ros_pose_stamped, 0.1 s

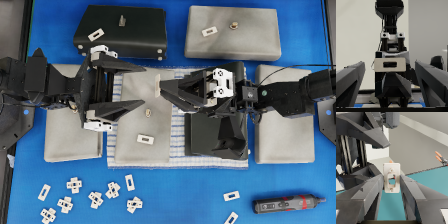R -10 25 281, -2 92 39, -1 -39 92, 17. L -7 71 288, -2 -91 42, -100 2 -1, 53. Camera -159 12 778, 21 1 -98, 1 -100 -1
right_pose: {position: {x: -0.0105, y: 0.0248, z: 0.2805}, orientation: {x: 0.008, y: -0.554, z: -0.832, w: 0.002}}
right_gripper: {position: 0.0165}
left_pose: {position: {x: -0.0067, y: 0.0711, z: 0.2882}, orientation: {x: 0.377, y: -0.388, z: 0.591, w: 0.599}}
left_gripper: {position: 0.0529}

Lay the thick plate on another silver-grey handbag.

right_pose: {position: {x: -0.0077, y: 0.0267, z: 0.2841}, orientation: {x: 0.002, y: -0.548, z: -0.837, w: 0.003}}
right_gripper: {position: 0.0012}
left_pose: {position: {x: -0.0049, y: 0.0694, z: 0.2802}, orientation: {x: 0.381, y: -0.391, z: 0.589, w: 0.595}}
left_gripper: {position: 0.0534}
